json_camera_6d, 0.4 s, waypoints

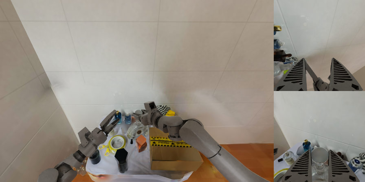R 11 149 755, -43 0 90, 87 -26 42, 57. L -124 153 661, 59 -62 52, -7 -68 -73, 84. Base. Camera 743, 0 -84 -55
{"right": {"position": [0.011, 0.149, 0.755], "rotation": [-0.232, -0.966, -0.111, 0.870, -0.258, 0.419], "gripper": 0.057}, "left": {"position": [-0.124, 0.153, 0.661], "rotation": [-0.808, -0.389, 0.443, -0.071, -0.682, -0.728], "gripper": 0.084}, "base": [0.000, 0.000, 0.000]}

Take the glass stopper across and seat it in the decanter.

{"right": {"position": [0.008, 0.152, 0.760], "rotation": [-0.233, -0.964, -0.125, 0.869, -0.264, 0.418], "gripper": 0.052}, "left": {"position": [-0.124, 0.153, 0.661], "rotation": [-0.808, -0.390, 0.442, -0.069, -0.682, -0.728], "gripper": 0.085}, "base": [0.000, 0.000, 0.000]}
